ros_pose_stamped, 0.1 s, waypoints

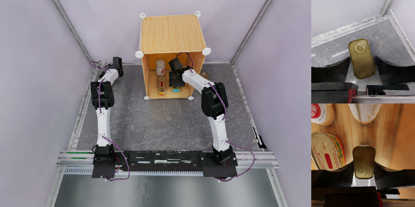R 486 -96 52, 49 1 -87, 1 -100 0, 52. L 579 421 26, 32 80 -51, 93 -38 0, 83. Camera -108 16 857, 49 3 -87, 1 -100 -3
right_pose: {position: {x: 0.4856, y: -0.0964, z: 0.0517}, orientation: {x: -0.967, y: -0.005, z: -0.255, w: 0.002}}
right_gripper: {position: 0.0524}
left_pose: {position: {x: 0.5789, y: 0.4214, z: 0.0260}, orientation: {x: -0.721, y: -0.486, z: -0.409, w: 0.276}}
left_gripper: {position: 0.0830}

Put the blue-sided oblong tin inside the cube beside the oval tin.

right_pose: {position: {x: 0.4859, y: -0.0968, z: 0.0515}, orientation: {x: -0.967, y: -0.004, z: -0.256, w: -0.001}}
right_gripper: {position: 0.0118}
left_pose: {position: {x: 0.5802, y: 0.4211, z: 0.0293}, orientation: {x: -0.724, y: -0.483, z: -0.411, w: 0.271}}
left_gripper: {position: 0.0840}
